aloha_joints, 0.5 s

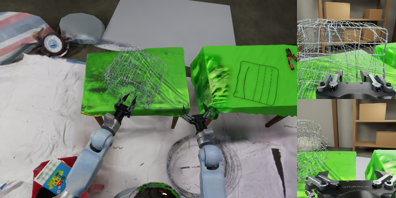R joints -73 82 33 114 8 -24 -7, 546 -215 131, 96 14 -25, 14 -99 -1, 103. L joints 56 -60 -9 -108 -31 24 -3, 585 102 140, 87 -41 -28, -42 -91 3, 41. Camera 64 11 1231, 42 1 -91, 0 -100 0
[0.973, -1.053, -0.165, -1.883, -0.549, 0.417, -0.044, 0.39, -1.279, 1.425, 0.568, 1.998, 0.143, -0.415, -0.121, 1.00]

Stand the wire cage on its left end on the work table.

[0.916, -1.061, -0.117, -1.828, -0.563, 0.406, -0.059, 0.39, -1.279, 1.425, 0.568, 1.998, 0.143, -0.415, -0.121, 1.00]
